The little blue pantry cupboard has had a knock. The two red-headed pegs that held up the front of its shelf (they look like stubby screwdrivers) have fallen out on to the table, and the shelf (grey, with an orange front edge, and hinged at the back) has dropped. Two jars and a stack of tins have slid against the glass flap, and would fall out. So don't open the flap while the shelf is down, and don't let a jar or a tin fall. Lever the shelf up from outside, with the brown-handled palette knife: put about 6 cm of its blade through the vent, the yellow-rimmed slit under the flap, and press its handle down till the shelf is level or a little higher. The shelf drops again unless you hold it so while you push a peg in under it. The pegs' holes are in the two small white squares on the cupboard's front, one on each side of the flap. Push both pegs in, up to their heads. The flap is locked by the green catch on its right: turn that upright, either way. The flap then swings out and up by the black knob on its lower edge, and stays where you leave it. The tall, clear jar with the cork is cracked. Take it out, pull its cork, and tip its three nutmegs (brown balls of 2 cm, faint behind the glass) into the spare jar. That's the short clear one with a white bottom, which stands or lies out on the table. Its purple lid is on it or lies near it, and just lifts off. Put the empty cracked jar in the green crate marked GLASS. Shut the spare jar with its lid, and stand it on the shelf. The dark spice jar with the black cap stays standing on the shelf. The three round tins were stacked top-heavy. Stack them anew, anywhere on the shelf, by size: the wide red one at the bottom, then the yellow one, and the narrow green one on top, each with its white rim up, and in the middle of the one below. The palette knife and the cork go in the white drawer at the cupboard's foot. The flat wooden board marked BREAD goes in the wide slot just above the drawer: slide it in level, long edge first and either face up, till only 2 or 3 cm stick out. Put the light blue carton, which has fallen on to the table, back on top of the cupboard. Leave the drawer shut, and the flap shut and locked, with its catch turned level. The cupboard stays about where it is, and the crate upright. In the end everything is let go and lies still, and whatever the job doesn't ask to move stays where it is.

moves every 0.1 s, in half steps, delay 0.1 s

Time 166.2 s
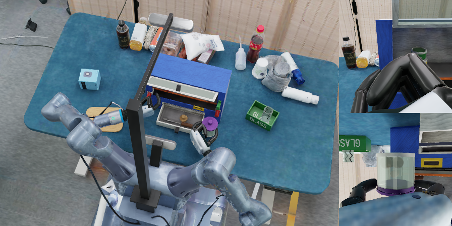C560 R540910476546526585412500548064e574873364 L482897505530509595595500470047e399853464

R408438576502482500490
R417438578504484497490e502524565
R423442577504486499490e499524573
R465462576504492497490
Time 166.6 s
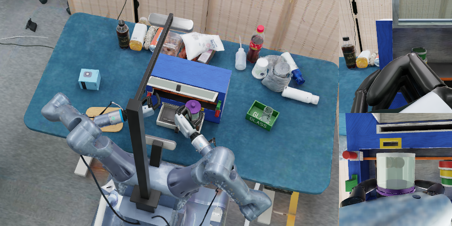C560 R523899491537526589407501538064e576876376 L482897505530509595595500470047e399853464

R497484572
R522498573
R519496572
R519492570
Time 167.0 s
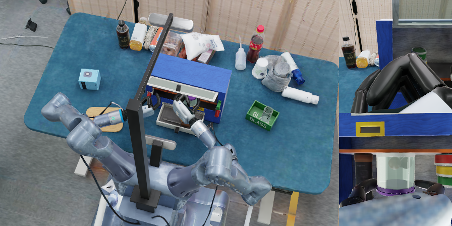C560 R525899503536527590407501537064e578877388 L482897505530509595595500470047e399853464

R518494566
R510498541
R499502516
R494502503
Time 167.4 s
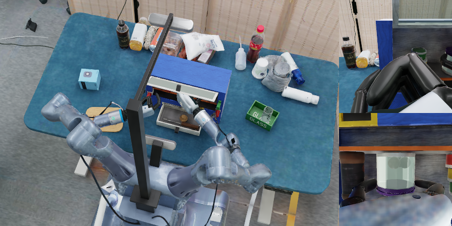C560 R529900514536526590407501537064e579875398 L482897505530509595595500470047e399853464

R496496501
R496496501
R496498503
R496498503
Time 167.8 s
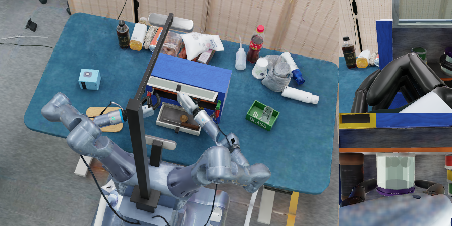C560 R529900514536526590407500537064e578876398 L482897505530509595595500470047e399853464

R496496501
R496496501
R498498500
hold
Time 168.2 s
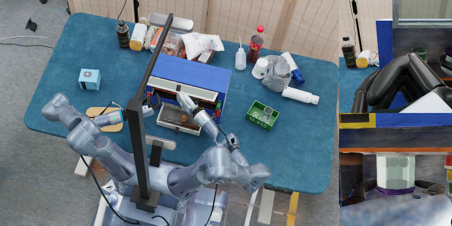C560 R528899514536526590407500537064e578876398 L482897505530509595595500470047e399853464

R498498500
R496496501
R496496501
hold
R498498500502500500523
R498498500502500500523
R500498502500500500511
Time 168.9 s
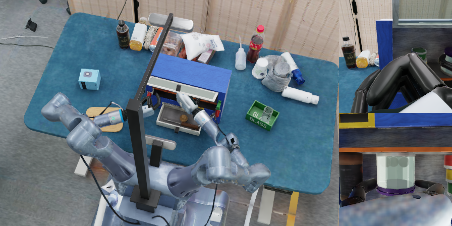C560 R528899514535525590407500536069e578876398 L482897505530509595595500470047e399853464

R502502502500500500505
hold
hold
hold
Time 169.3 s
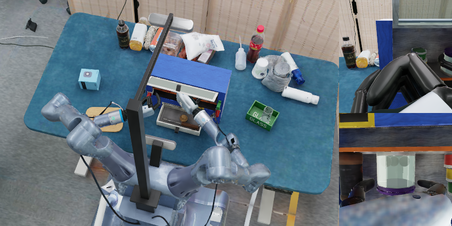C560 R528899514535525590407500536074e578876398 L482897505530509595595500470047e399853464

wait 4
R492498477
R483496454
R478500445
R482504444
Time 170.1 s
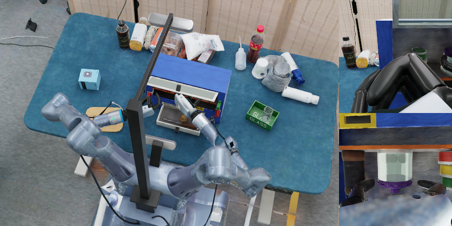C560 R525898507535524591407500536074e578876392 L482897505530509595595500470047e399853464

R467536441483496497476
R454570437471494495476
R449592432464492492460
R447600431460490491470
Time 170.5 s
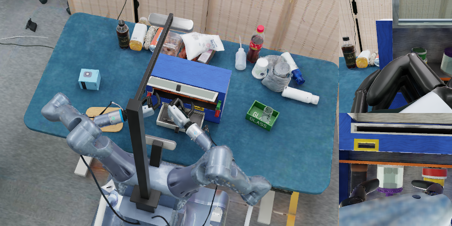C560 R516909494532538587405508531037e578877387 L482897505530509595595500470047e399853464

R443602431462490491465
R439600434464490492479
R441592454473494495500
R446586473483498495500
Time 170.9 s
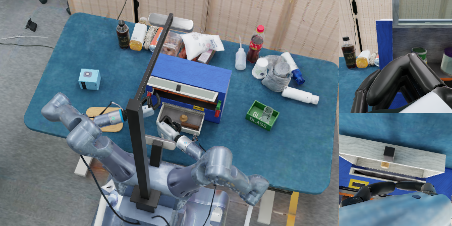C560 R505929482530556577405520522000e576878388 L482897505530509595595500470047e399853464

R472558503492500499500
R496530525
R506510523
R499502506
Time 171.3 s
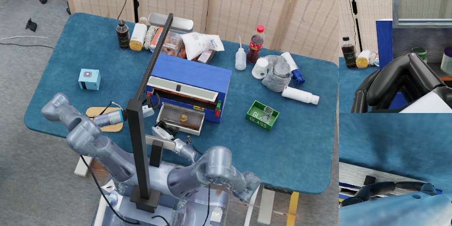C560 R502938485530559575405522521000e571881391 L482897505530509595595500470047e399853464

hold
hold
R502500510
R506500521
R510498535
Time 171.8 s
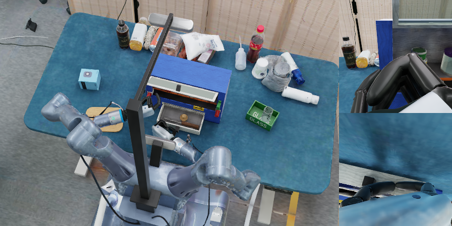C560 R502938487530559575405521521000e571880394 L482897505530509595595500470047e399853464

R516500542
R516500544
R516500544
R516500544
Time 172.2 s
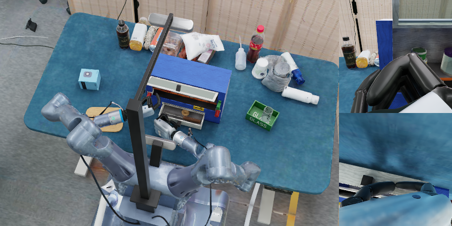C560 R504938495530559575405521521000e572879402 L482897505530509595595500470047e399853464

R516498544
R516498544
R516500544
R511500526
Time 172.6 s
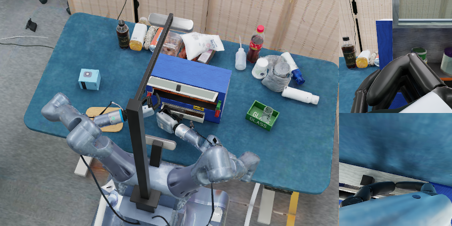C560 R507938504530559575405521521000e572876409 L482897505530509595595500470047e399853464

R506498509
R504500501
R504500501
R504500501
R504500501
R504500501
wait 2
R505502505
R506502511
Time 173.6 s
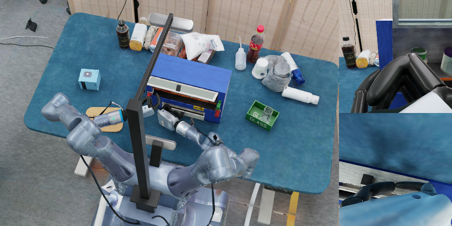C560 R507937505530559575405521521000e572875412 L482897505530509595595500470047e399853464

R506502513
R506502513
R506502513
R509502515
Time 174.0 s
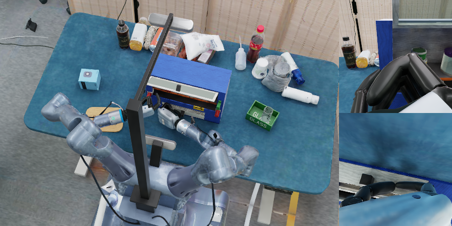C560 R507937507529559575404520521000e572875414 L482897505530509595595500470048e399853464

R510502510
R500500500500500500500
R500500500
R500500498
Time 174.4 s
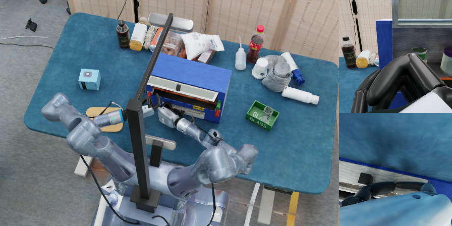C560 R507937508529559575404520521000e572874415 L482897505530509595595500470048e399853464

hold
hold
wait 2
R496498480 L452504517
R494496458 L403506534
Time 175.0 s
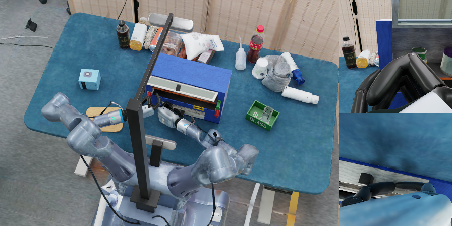C560 R507937507529559575404520521000e573874413 L479897506530509595595499470048e398853463

R495482448494500503500 L375506541
R498468447489500504500 L379502537
R506432446473500509500 L430502519
R513406441461500511500 L484500501
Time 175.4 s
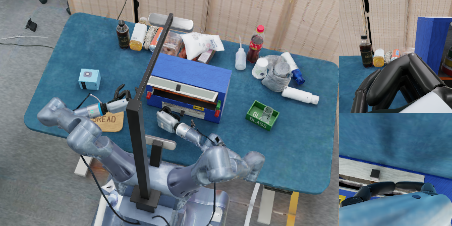C560 R506931497527565571404518520000e579871409 L458898514529509595596500471048e395854460

R515392436461496511500 L503502495
R516398432461496511500
R516400430463498511500
R513400428465498510500
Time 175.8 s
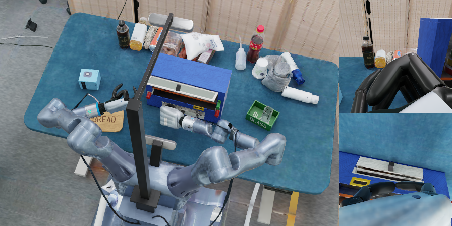C560 R509911483518586548402513515000e594847415 L457898514529508595596500470048e395855460

R511398429467498510500e519310517
R510396431467500510500e492290503
R511392439471498507500
R510390443471500509500
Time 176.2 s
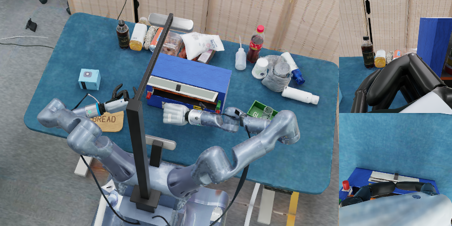C560 R511888466509598519401507513000e595806416 L457898513530509595595500470048e395855460

R507406462477502508500
R506428479485500505500
R509438484486500503500
R507438482485500505500
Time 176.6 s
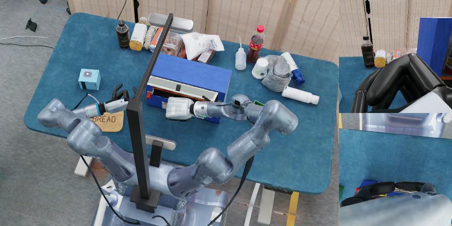C560 R512873459504600503401503516000e585781410 L457898513530509595595500470048e395855460

R509440494483502505500
R515444503481502506500
R516444509481502506500
R515444505479504506500
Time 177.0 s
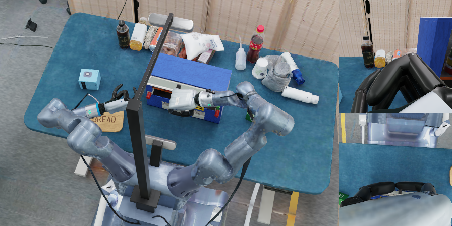C560 R515859459498599485402501520000e580775406 L457898513530509595595500470048e395855460

R520458521481504506500
R525470536481504506500
R526478542478504504500
R524480540477504506500
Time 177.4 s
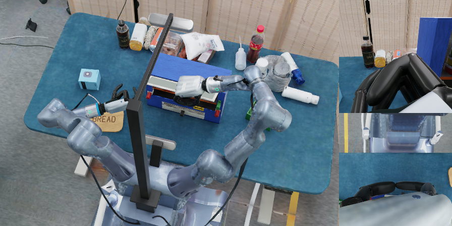C560 R520851466492595470403500525000e578776411 L457898513530509595595500470048e395855460

R524490540481502506500
R524500542482502503500
R522502543482502503500
R522502543483502505500e501554561
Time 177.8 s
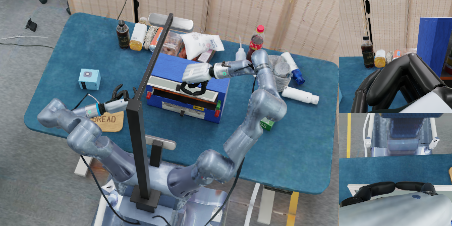C560 R525849475487590458404500529000e578782422 L457898513530509595595500470048e395855460

R511514514489500504500e508536531
R500526490
R497516486
R499504496
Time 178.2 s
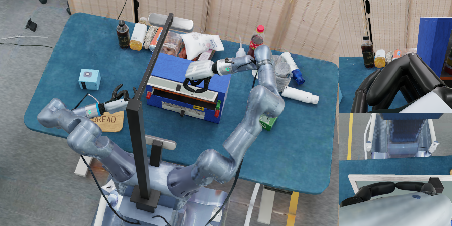C560 R527852476485587453404499529000e579787427 L457898513530509595595500470048e395855460

hold
hold
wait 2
R499504494
R498510490
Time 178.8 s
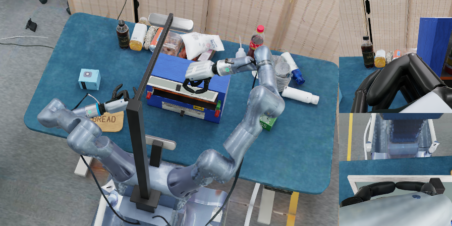C560 R526853476486587454404500529000e579787426 L457898513530509595595500470048e395855460

R494524479502502498500
R490536469504502497500
R489554461506500499500
R488568459508500499500
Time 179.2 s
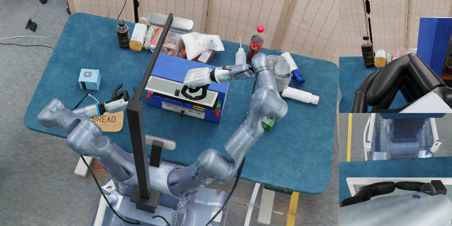C560 R524860470487589457404499528000e581786422 L457898513530509595595500470048e395855460

R492578465506502497500
R493582473506504497500
R495568487519502494500
R499552494529502491500e533516468
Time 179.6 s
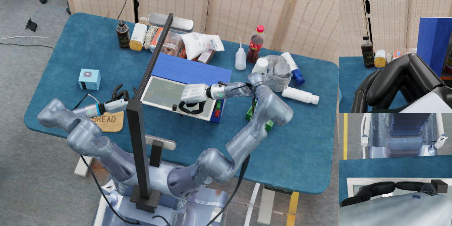C560 R523876465490594467404500528000e586788418 L457898513530509595595500470048e395855460

R500542498533504490500e537520461
R504544499535504490500
R505542503535504490500
R503544506537504489500
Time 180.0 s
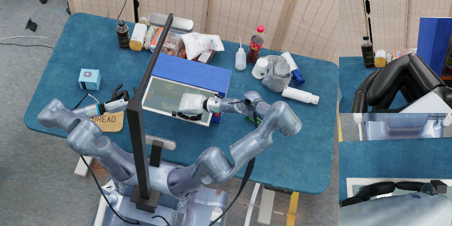C560 R523885466498600494404500528000e594796411 L457898513530509595595500470048e395855460

R503544508537504489500
R503544506537504491500
R504542511539504491500
R505542515537504491500
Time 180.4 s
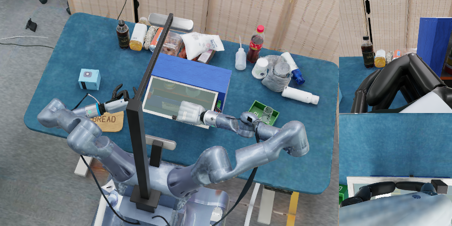C560 R524893468508597525404501528000e603816401 L457898513530509595595500470048e395855460

R505540517539504491500
R505540517539504491500
R508552531543504490500
R513564546546502487500
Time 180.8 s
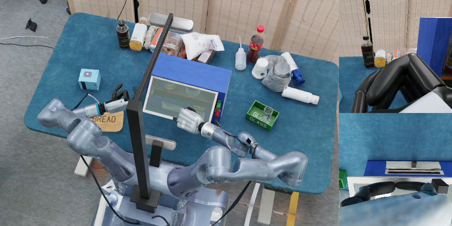C560 R526902473517583554404501529000e602842389 L457898513530509595595500470048e395855460

R514562554533502492500
R513556561520500496500
R515542570516500497500
R516532576518500497500e461556532
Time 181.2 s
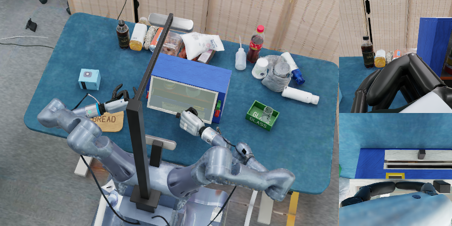C560 R531914486522570568405501530000e594860386 L457898513530509595595500470048e395855460

R512518567516498497500e467544529
R508508553513498495500
R501502528506498499500
R496500509
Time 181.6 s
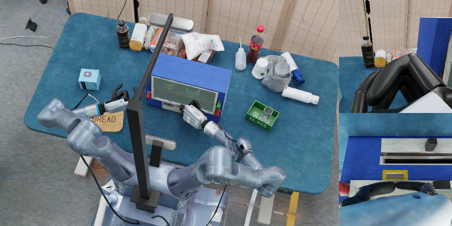C560 R534916497523564573405501530000e590866391 L457898513530509595595500470048e395855460

R494498501
R496498501
R496500501
R496500501
R496498501
R496498501
R496498501
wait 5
R499500504
R501500508
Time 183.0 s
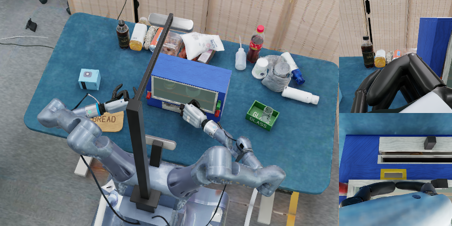C560 R533916497523564574404500529000e590866392 L457898513530509595595500470048e395855460

R504502511
R504502511502502500500
R502500512
R502500512
